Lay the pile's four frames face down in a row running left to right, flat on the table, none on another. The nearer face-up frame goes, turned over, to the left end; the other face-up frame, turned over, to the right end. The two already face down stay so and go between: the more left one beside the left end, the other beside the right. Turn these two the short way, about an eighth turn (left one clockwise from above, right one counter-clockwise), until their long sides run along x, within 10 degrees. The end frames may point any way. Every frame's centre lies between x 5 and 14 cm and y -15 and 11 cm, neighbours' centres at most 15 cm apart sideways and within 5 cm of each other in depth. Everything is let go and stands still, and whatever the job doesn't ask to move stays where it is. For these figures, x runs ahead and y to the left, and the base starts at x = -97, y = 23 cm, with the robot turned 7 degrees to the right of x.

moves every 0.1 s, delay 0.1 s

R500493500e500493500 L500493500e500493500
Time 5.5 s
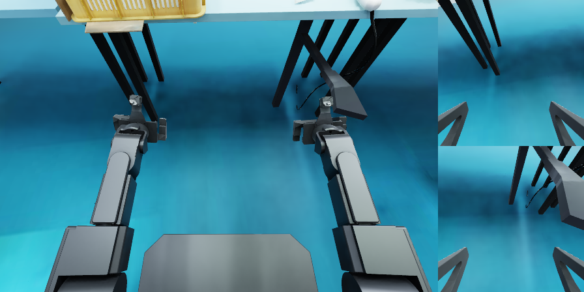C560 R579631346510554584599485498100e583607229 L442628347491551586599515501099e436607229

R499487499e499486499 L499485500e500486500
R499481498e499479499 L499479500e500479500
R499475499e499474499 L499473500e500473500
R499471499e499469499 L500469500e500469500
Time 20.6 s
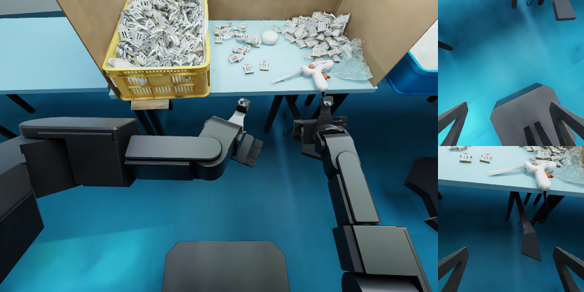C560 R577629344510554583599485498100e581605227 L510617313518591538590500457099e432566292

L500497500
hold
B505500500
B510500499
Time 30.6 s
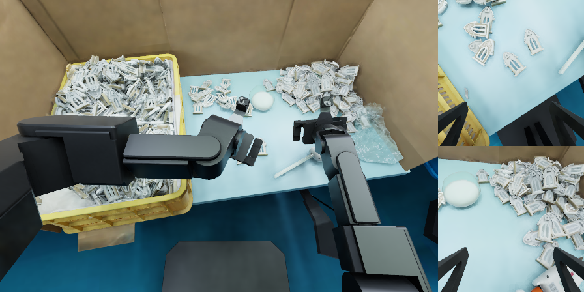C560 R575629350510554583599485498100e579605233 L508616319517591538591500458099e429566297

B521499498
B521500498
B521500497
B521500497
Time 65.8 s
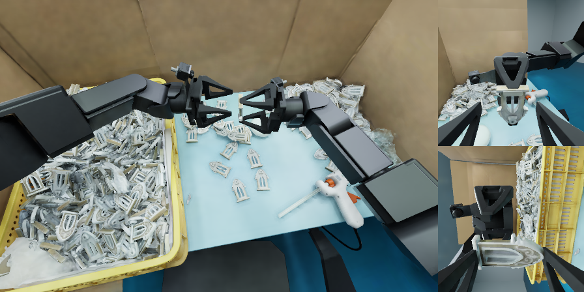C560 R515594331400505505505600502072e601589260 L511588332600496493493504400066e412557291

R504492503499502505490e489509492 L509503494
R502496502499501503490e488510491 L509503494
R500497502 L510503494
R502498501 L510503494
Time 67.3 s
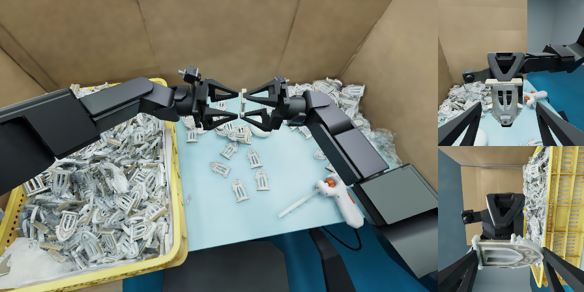C560 R516592332400501507501600501072e599592258 L515589331600495493493502400066e414559292

L508499501
L507499502499500499500
L507499503
L503500504
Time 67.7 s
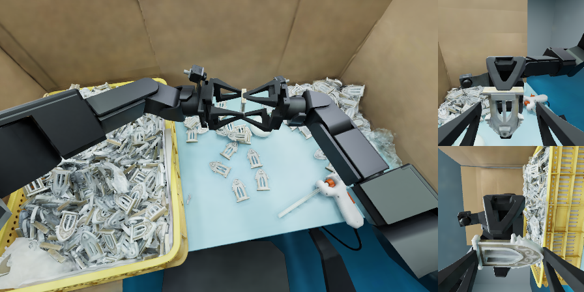C560 R516592332400501507501600501072e599592258 L518588331599493492492501400066e416560293

L500500503
L498501504
L498500503
L498500503500499500460
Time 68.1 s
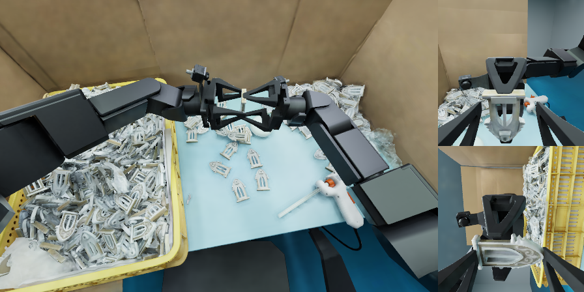C560 R516592332400501507501600501072e599592258 L518588331599493492492501400066e417560293

L498500503500499500460
L498500503500499501469
L499500501500500500489
R501498501 L499499501500500500492
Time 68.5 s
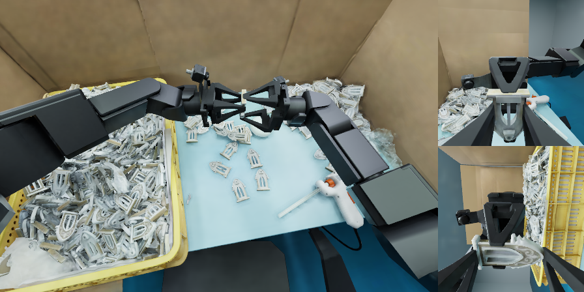C560 R516592332400501506501600500072e599592258 L518588332600494493493501400031e417560293

L499499501500500500492
R501498500 L499499501500500500492
hold
hold
R500498500
R500498500
R500498500
R500498500
R500498500
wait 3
R500499500500500500520
R500499500500500500520
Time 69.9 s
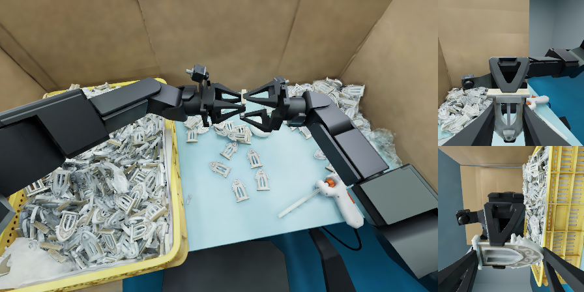C560 R516592332400501506501600500075e599592258 L518589332600493493493500400031e417560293

R500499500500500500516
hold
hold
hold
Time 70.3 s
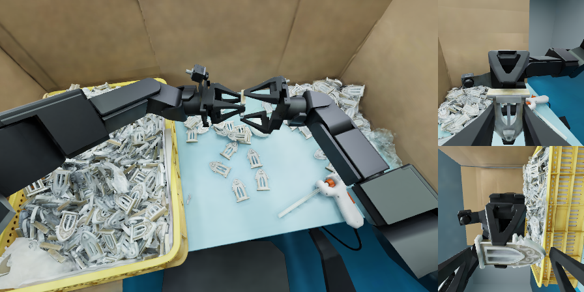C560 R516592332400501507501600500091e600592258 L518589332600493493493500400031e416559293

hold
R512501498500499499500 L485498500
R526502497501499498500 L470498501500500501490
R529503499 L468500503501499503490
R519508499502499494500e507497495 L466494505502499503490
R504512496504495492500e501497502 L468487503501500503490
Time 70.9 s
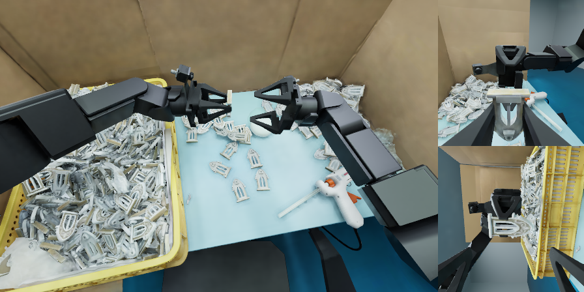C560 R524593331400506504506600503091e603590257 L508589333600494494494499400031e410557291

R499512497505495492500 L463485504501500504490
R498510498502496494500 L472487502
R495512498504494492500 L476487501501501502490
R494517497507493487500 L474486498500502503490
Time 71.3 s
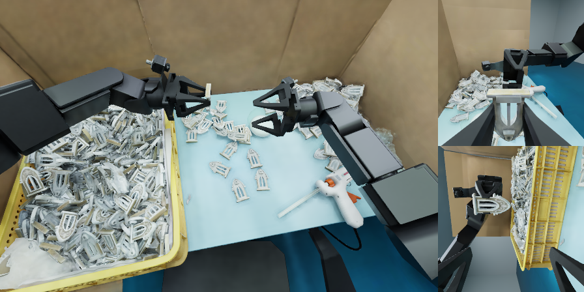C560 R523597329401515498515598511091e604589259 L496586334600499494494499400031e404551288

R495513498504495490500e508486515 L477488501
R496513497504494490500e509485516 L486491502
R498519496506491485500 L500496497
R494520497507491484500 L503497496
